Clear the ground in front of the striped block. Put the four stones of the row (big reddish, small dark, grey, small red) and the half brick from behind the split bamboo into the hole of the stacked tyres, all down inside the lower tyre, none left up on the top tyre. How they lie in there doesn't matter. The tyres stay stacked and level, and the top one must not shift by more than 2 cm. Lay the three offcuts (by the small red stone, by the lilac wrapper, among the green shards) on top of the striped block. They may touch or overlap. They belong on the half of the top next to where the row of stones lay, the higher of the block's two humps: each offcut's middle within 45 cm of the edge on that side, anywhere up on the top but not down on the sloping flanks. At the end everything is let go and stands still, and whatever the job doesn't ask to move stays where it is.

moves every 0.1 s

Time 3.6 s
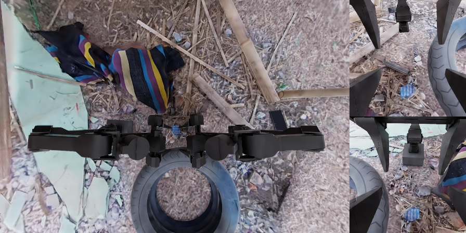C587 R505621233422562498497500600087 L495623233576565495493500400086

R491510503502499499500 L491505492499502501500
R482519507505499499500 L481510485497503501500
R471535513516491493494 L465518472497508503460
R464545516525484487494 L455523464498513506460
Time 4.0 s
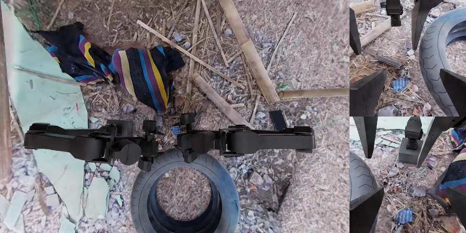C587 R497631237426568500489487598080 L486628225573567487486497401060

R467547517529477484500 L449525460500518508470
R472543516528474483500 L447526460502520509491
R477540514525472483500 L446526460504522509509
R479539513523470482500 L445527460505524510500
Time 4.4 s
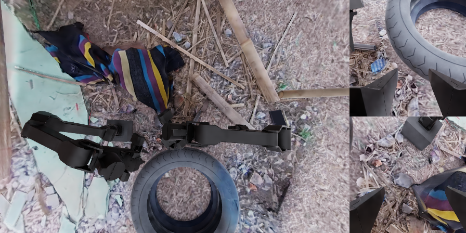C587 R487648243442582503453464580080 L466637211560575472462496408041

R480538510521468482500 L445528462506527511500
R480539509519467482500 L444528462507529511500
R480540508516465482500 L443528464508530511500
R480541507514464481500 L442528466509531510500
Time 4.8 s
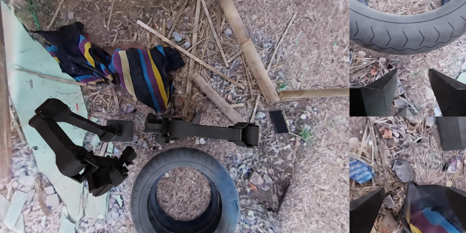C587 R478666247468595501411469533080 L441649194530587461426496433041

R481545507511463482500 L442529470511531509500
R482549507509463483500 L440530472512532507500
R484556508505466485500 L438532479513531506500
R486562510503470487500 L437533484513531505500
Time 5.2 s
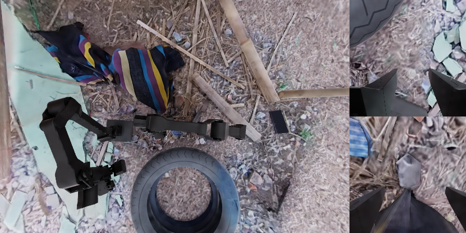C587 R472688250490600499402490483080 L416662185505595469405496470041

R491550507502483492500 L437533493513529503500
R494535504501495497500 L436533499513528501500
R496515501 L437535506512527499500
R498504500 L438536510511526498500
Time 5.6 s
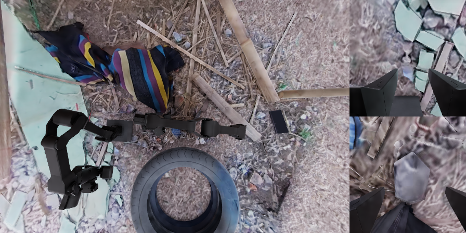C587 R471701251496600498403495474080 L391676185496599487400497508041

L441538514510522498500
L442540515509520497500
L452546513507515497500
L462550510504512497500
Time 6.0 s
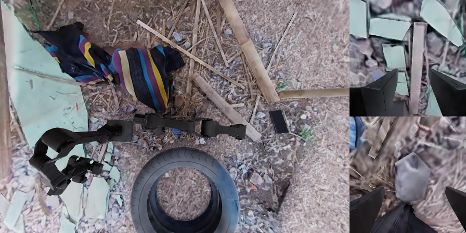C587 R471700251496600498403496474080 L370693191498600499406499533041

L479542506502506499500
L491532502
L499516499
L500505500
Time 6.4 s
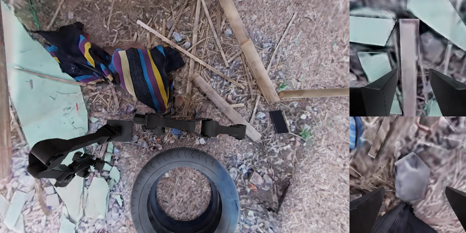C587 R471700251496600498403495474080 L367704192499600500407499536041

hold
hold
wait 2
R500502500 L500501499
R500504500 L500503499
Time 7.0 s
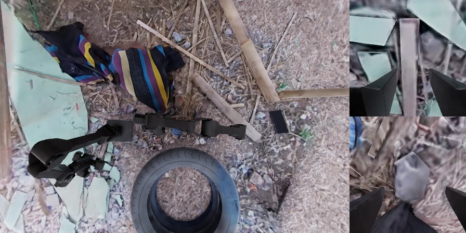C587 R470700251495600498404495474080 L367704192499600500407499536041

R501504500 L501505499
R501505500 L501505500
R500505500 L501505501
R500505500 L501505500
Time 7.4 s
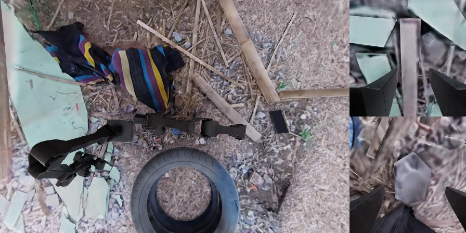C587 R471702251495600498404495474080 L367706192499600500407499536041

R501504500 L501505500
R501504501 L501505500
R500505500 L502505500
R500505500 L502505500
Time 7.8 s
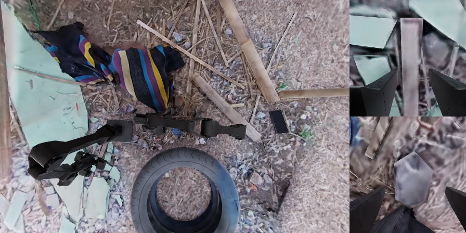C587 R471703252495600498403495474080 L367708191499600500407499536041

R500504500 L501504500
R501504500 L501503500
R500504500 L500502500
R500506500 L500502500
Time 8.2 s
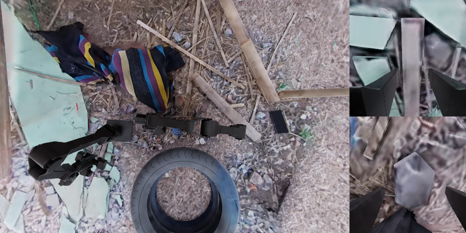C587 R471705252495600498403495474080 L368709191499600500407499536041

R500505500 L501503500
R500506500 L501503501
R500506500 L501503501
R500506500 L500502500
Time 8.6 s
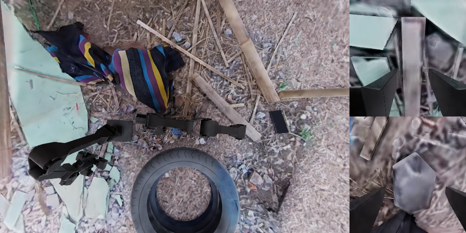C587 R471707252495600498403495474080 L368709191499600500407499536041

R500505500 L500502500
R500505500 L500503500
R500506500 L500503500
R500506500 L500502501
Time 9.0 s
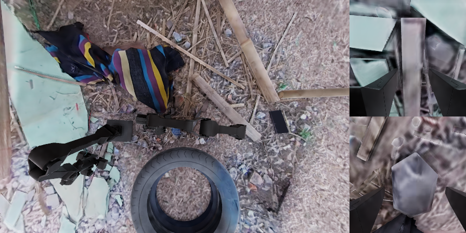C587 R471708252495600498403495474080 L368710191499600500407499536041

R500505500 L500502501
R500505500 L501502500
R500505500 L501503500
R500506500 L501503501
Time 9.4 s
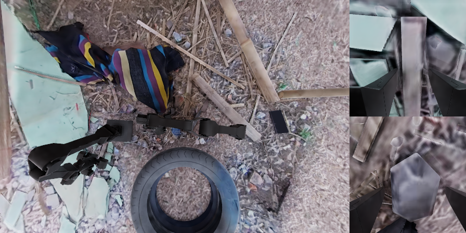C587 R470710252495600498403495474080 L368711191499600500407499536041

R500505500 L500502501
R500500500 L500500500
R500500500
hold
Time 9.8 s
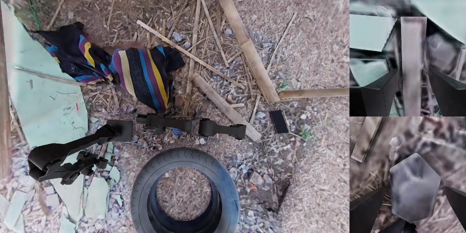C587 R470711252496600498403495474080 L368711191499600500407499536041

hold
hold
R500501500500500500460 L500500500500500500460
R499501500500500500460 L499500500500500500460
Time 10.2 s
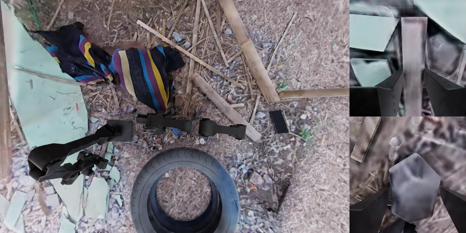C587 R470711252495600498403495474066 L368711191500600500406500535026

R502492497500500500460 L497492499500500500474
R504483494500500500460 L494483497500500501478
R508473487500500500460 L487471493500500501479
R511465481500500500460 L481465491500500500479
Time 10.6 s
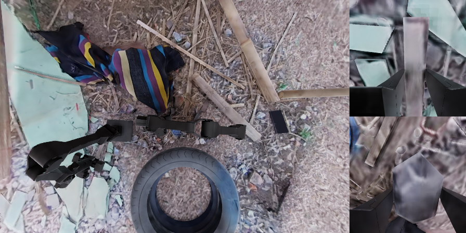C587 R472706249496600498403496474054 L365705190499600500407499536023

R510471482 L482470491
R508479486 L487479493
R504490494 L494490497
R501496498 L498496499
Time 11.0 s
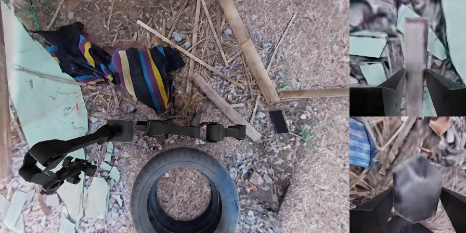C587 R475697243496600498404496474054 L359696187499600500407499536022

hold
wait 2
R500485499
R501473498
R502453485499500503490 L501485499500499500490
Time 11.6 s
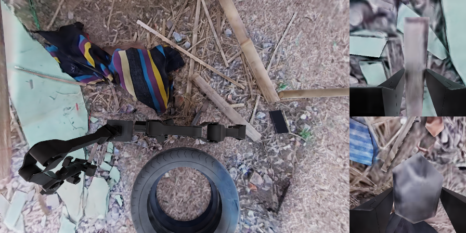C587 R475690243496600499403496474054 L359695187499600500407499536022

R505442473499500505490 L503471498500498500490
R508440460499500508490 L519457487500493500490
R509443453498500510490 L535452478500489500490
R511450448497500510490 L550456470500485500490
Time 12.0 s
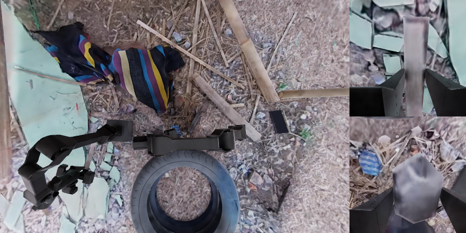C587 R477669230487599498404487474054 L366681182499600500404499527022

R511452445497500510490 L557463469500484500490
R513460441495499509490 L563469471500481499490
R514466437494499509490 L565471475500480499490
R516478433493499507490 L568473484501478500490
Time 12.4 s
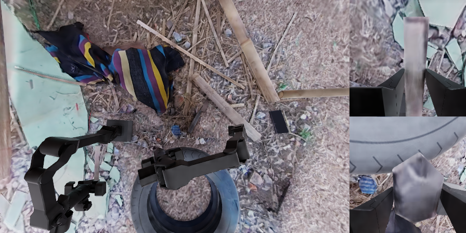C587 R482651203473596491408471475054 L394666170499600501400499498022

R516487430493499505490 L570474490501476500490
R517499429493499502490 L570475501500475500490
R517506429493499501490 L570475508499474500490
R515519432494499499490 L570478516497472499490
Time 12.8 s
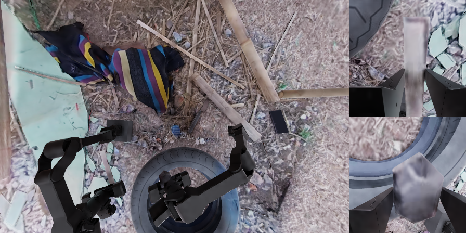C587 R489652174470594483409466476054 L422657170499600500407499463022

R514528434495499498490 L569480522495471498490
R512538439497499497490 L566486532495471498490
R511542442497499498490 L565490538496470498490
R510546444497499498490 L559496546499470499490
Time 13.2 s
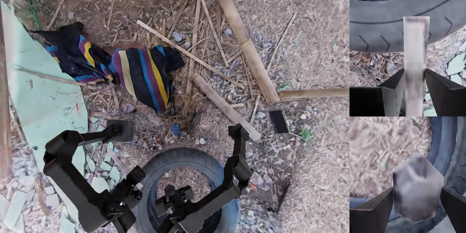C587 R494668150473594479408468476054 L449651183503600495430498428022

R510549446497499498490 L555499550500470499490
R509552450497500499490 L548501557500469500490
R507554453497500499490 L543502562500468501490
R504551466 L534504566501469502490
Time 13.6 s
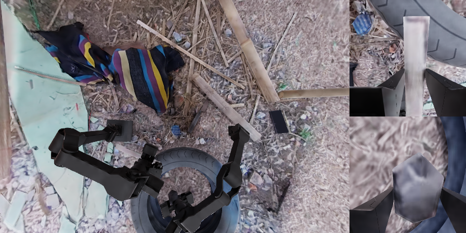C587 R497687133474594476408469477054 L466652203505600496462498408022

R503547476 L529504569501469502490
R501532488 L519504572500469502490
R500520495 L513504574500470501490
R500511498 L505504575500471502490
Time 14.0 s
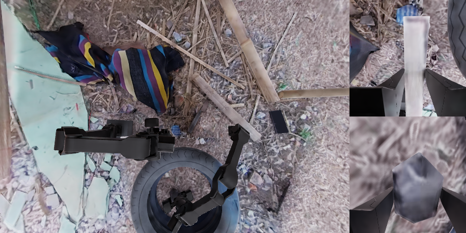C587 R498701128475594476408469477054 L475653232503600499505498400022

R499508499 L500504575500471502490
R500505499499499500520 L496504574500472501490
R500501499499499500520 L494503575500473501490
R500499500499500500519 L492504575500475501490
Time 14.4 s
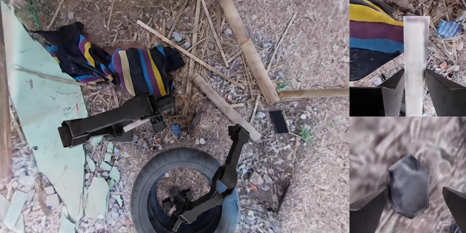C587 R498703128474593475408469477073 L474655266501600499547499412022

R499498499 L491504574500476500490
R500501500 L490505574500477500490
L490505575500479499490
L490507574501481499490
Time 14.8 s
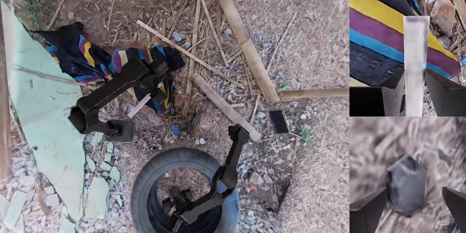C587 R498703127474593475408468478072 L470658296502600500572499431022

L490509574501483499490
L492520567499486501490
L492529561498488502490
L495532537496492503490
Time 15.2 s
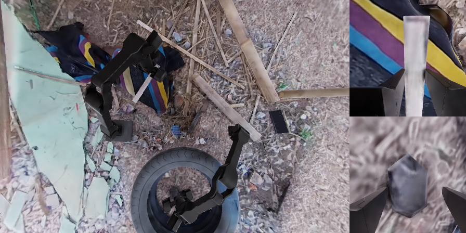C587 R498703128474593475408468478072 L466667321500600498584499446022

L498530516496496503490
L500521503496499503490
L500514501496500503490
L500506501497500502518
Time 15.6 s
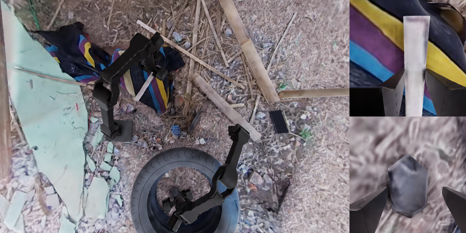C587 R498703128474593475408468478072 L466675323496600493585499447023

L500501500499500500518
L500500500500500500517
hold
hold
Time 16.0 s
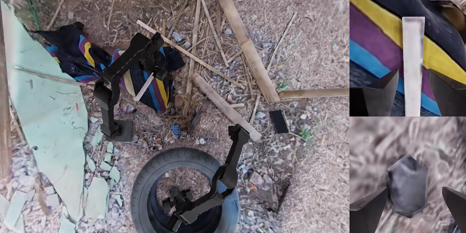C587 R498703128474593475408468478072 L466675323496600492585499447039

hold
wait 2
R500487502 L500489499503500498500
R501474503 L501480498505500497500
R506457517500503498514 L505474480504499497496
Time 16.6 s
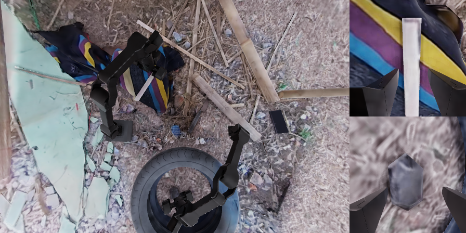C587 R498697129475594475408469478076 L467670322499600496585499447038

R511448530499506497514 L509472462503498498500
R515450545499508496505 L513480442500497500500
R517455551499509496500 L515488433499496501500
R519461556499510495500 L515498429498495503500
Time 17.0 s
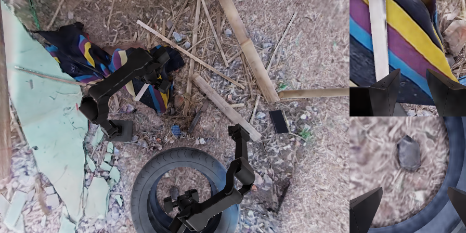C587 R504676146476594477404473489086 L472663299498600497587500451034

R519463557499511495500 L515502429498495503500
R520465558499512495500 L514507429500494501500
R520465559498513494500 L513510429501494500500
R520468560498514494500 L513517431501494499500
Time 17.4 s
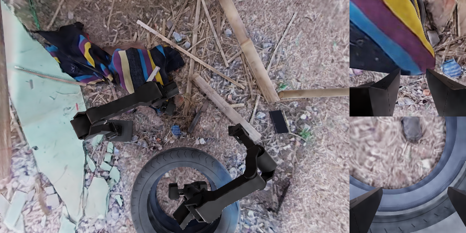C587 R511661169479595479402480507086 L478665270496600497590502458034

R521470561498515494500 L513522433501494498500
R521478564499515495500 L512532437501494498500
R521483566499515495500 L512540441501494498500
R520496568499516495500 L509548446500495499500
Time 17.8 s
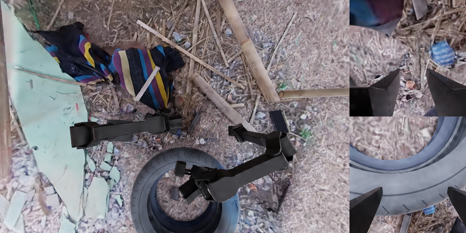C587 R519652192481596481404487526086 L482676248499600499593501463034

R519504568499517495500 L509552450500495499500
R516514568499516496500 L507556460500496499500
R512518568499516497500 L506557466500497499500
R506523568500516498500 L503545481
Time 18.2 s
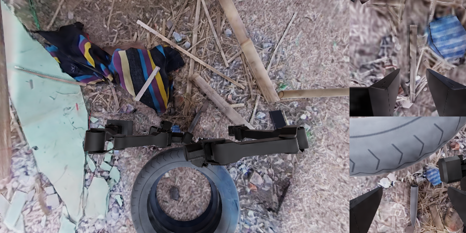C587 R526656219483597483412493548086 L484698231500600500595500469034

R500523568500516498500 L501533492
R494525567500515498500 L501516498
R490525566499515499500 L500506499
R487526566499514499500
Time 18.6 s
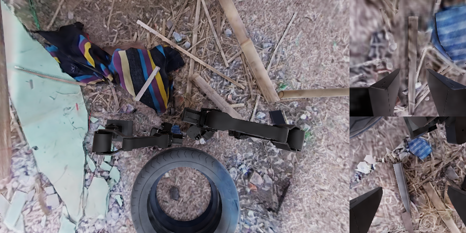C587 R525666246482597486425495566086 L484706229500600500595500470034

R485527565499513499500
R484528564499512500500
R484528564498512500500
R483531562498510500500
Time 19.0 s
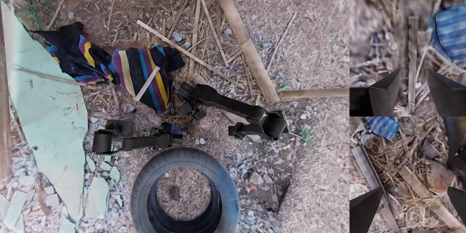C587 R518679275480597487440498580086 L484706229500600500595500470034

R482533560499509500500
R481540549499507500500
R482545539499506500500
R486539518
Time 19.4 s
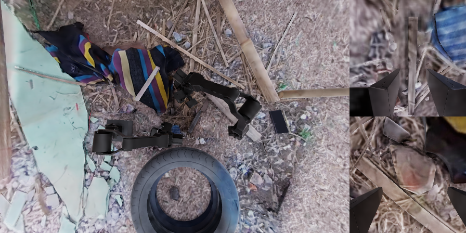C587 R512696293479597487447500585086 L484706229500600500595500470034

R491531505
R495516499
R499506499
R499499500
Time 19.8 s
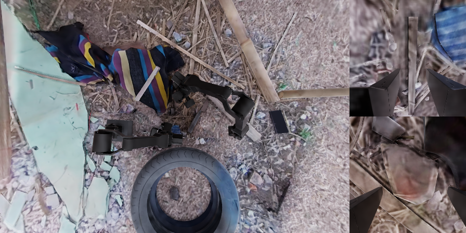C587 R511702293479597487448500585086 L484706229500600500595500470034

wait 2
R500500500500499500500 L500501499
R500501500500498500500 L499503499
R499502500500497500500 L499504499
R499503499 L498505499
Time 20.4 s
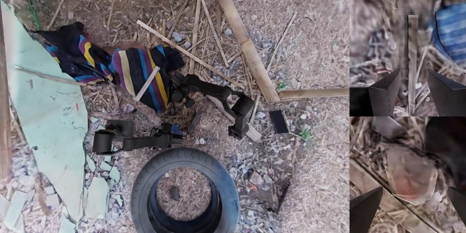C587 R510702293480597487446500584086 L484707228500600500595500470034

R500502499500497501500 L499505498
R500502500 L499504498499500500500
L499503499
R499502500 L499502500
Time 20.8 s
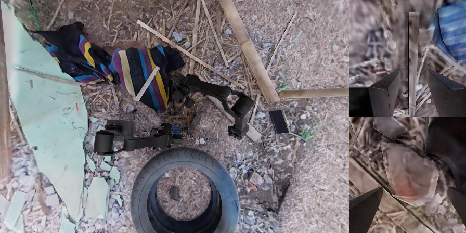C587 R510703293479597486444499583086 L484708228500600500595500470034

R499504499
R499504499 L499501500
R500505499 L500501500
R499505499 L500502500
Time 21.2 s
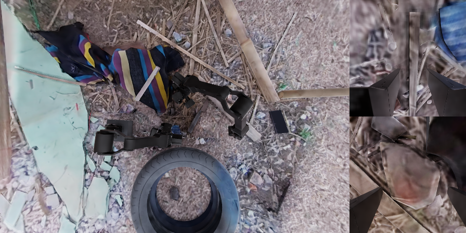C587 R510704293479597486444499583086 L484709228500600500595500470034

R499505499
R499505499 L500501500
R499504500 L500501500
R500505500 L500502499
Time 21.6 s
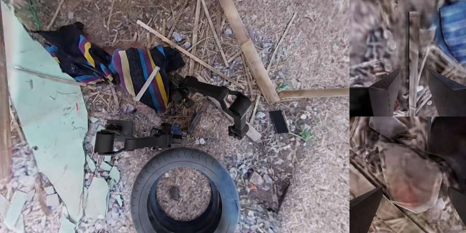C587 R510707292479597486444499583086 L484709228500600500595500470034

R500505499
R499505499 L500501500
R499505499
R499505499 L500501500
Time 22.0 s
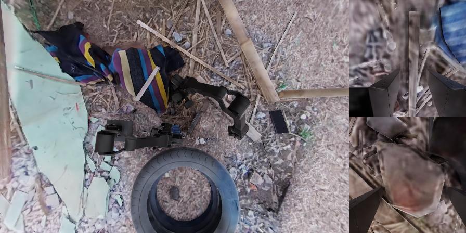C587 R509708292479597486444499583086 L484710228500600500595500470034

R499504499
R500505499 L500502500
R500505499
R500503500 L500503501
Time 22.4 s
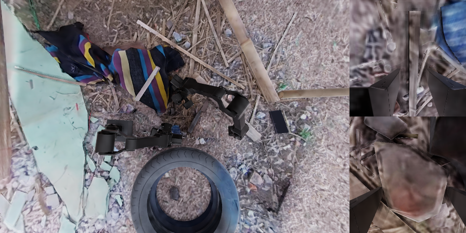C587 R509710292479597486444499583086 L484710228500600500595500470034

L499504500
L499504500
L500504500
L500500500
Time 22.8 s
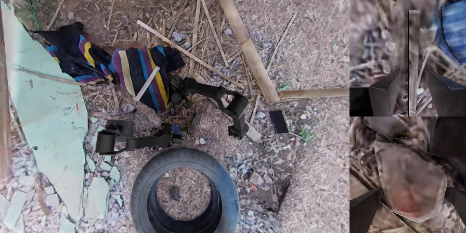C587 R509710292479597486444499583086 L484711228501600500595499470034

R500500500 L500500500
L500500501
L500499501
L500499500
hold
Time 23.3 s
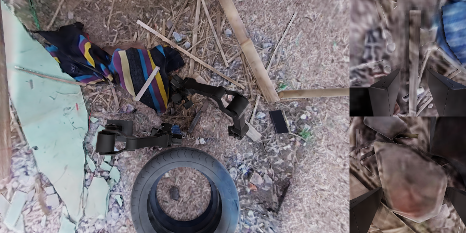C587 R509710292479597486444500583086 L484711228500600500595500470034

R500501500500500500460 L500500500500500499466
R499500500500500500460 L500500500500500500466
R502492501500500500460 L497491500500500500480
R505484501500500500460 L494482500500500500491
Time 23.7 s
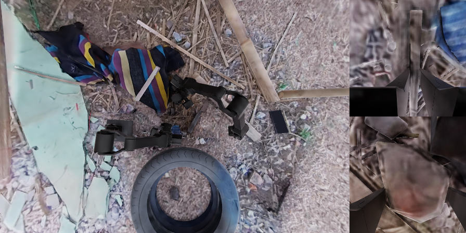C587 R510709291480597486444500583072 L484708228501600500595499470010

R511473501500500500460 L486472501500500499491
R515464502500500501460 L478467501500500500491
R513469502 L479473501
R510478501 L485480501
